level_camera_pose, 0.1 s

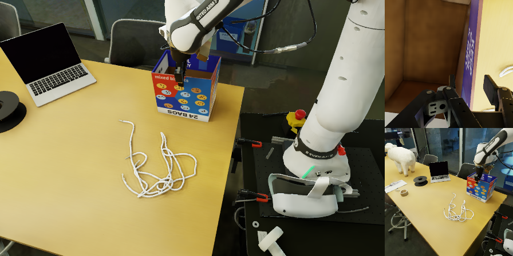R -41 659 766, 0 100 0, -15 0 -99, 42. Camera 839, 0 78 62, 100 0 0
R490665442500600500485500401042

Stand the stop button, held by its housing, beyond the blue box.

R490664442500600500485500401042
